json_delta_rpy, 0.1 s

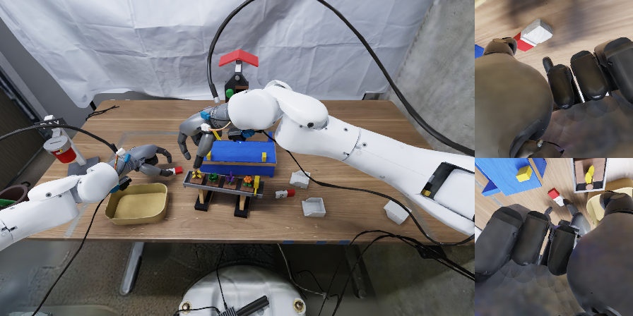R 436 149 182, -11 5 -99, -83 -55 6, 29, tips -69 -146 219, -69 -185 220, -31 -144 124, -10 -148 122, 4 -150 110. L 539 275 33, 19 -43 -88, 94 34 3, 42, tips -54 136 227, -53 189 229, -23 143 133, -4 147 129, 10 155 118. Camera 42 15 612, 69 3 -73, 3 -100 -1

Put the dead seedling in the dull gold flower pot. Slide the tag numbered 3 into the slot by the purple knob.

{"right": {"position": {"x": -0.2, "y": 0.5, "z": -2.9}, "rotation": {"roll": -0.2, "pitch": -0.1, "yaw": 0.2}, "grip": 0.32}}
